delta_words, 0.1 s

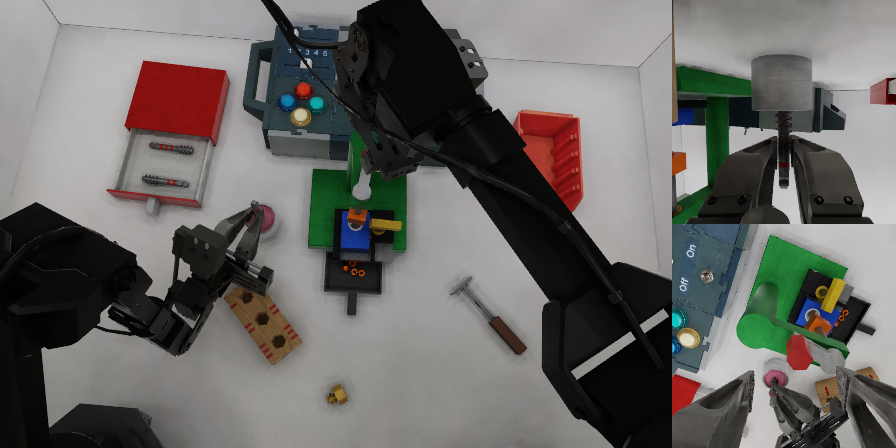R 44 520 260, 0 100 0, 34 0 -94, 57. L -114 701 228, 43 28 86, -89 -1 45, 10. Camera 774, 1 96 29, 100 -1 0

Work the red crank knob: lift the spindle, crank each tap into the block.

R right 2 down 10 close 19 L down 4 near 2 tipnear 1 close 10
